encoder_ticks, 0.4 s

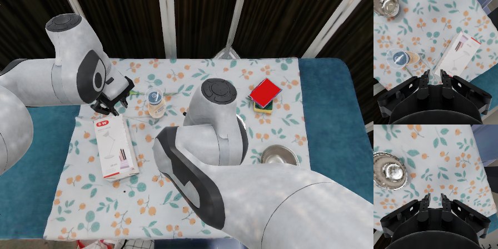R joints 49 5 -21 -137 18 142 89, 433 -4 134, -6 14 -99, -86 50 12, 30. L joints -3 10 2 -124 -7 129 86, 539 229 166, -7 -9 -99, -81 59 1, 30. Camera 224 -1 843, 37 2 -93, 7 -100 1
2602,2110,1804,485,2249,3661,3062,30,2015,2158,2075,638,1965,3520,3021,30

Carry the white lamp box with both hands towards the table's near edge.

2703,2110,1906,471,2352,3758,3472,30,2069,2246,2074,701,1994,3527,3315,30
